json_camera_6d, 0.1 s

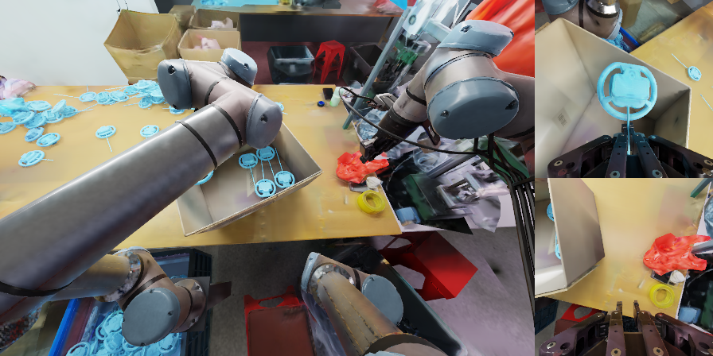R 322 -64 519, -3 51 86, 96 -23 17, 20. L -187 -71 562, -42 55 72, -73 -67 9, 4. Camera 755, 3 -51 -86
{"right": {"position": [0.322, -0.064, 0.519], "rotation": [-0.287, -0.827, 0.484, 0.957, -0.234, 0.170], "gripper": 0.020}, "left": {"position": [-0.187, -0.071, 0.562], "rotation": [-0.535, 0.491, -0.687, -0.734, -0.674, 0.090], "gripper": 0.004}}

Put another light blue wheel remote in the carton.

{"right": {"position": [0.321, -0.064, 0.519], "rotation": [-0.287, -0.827, 0.483, 0.957, -0.234, 0.169], "gripper": 0.019}, "left": {"position": [-0.136, -0.022, 0.658], "rotation": [-0.288, 0.665, -0.689, -0.884, -0.461, -0.077], "gripper": 0.000}}
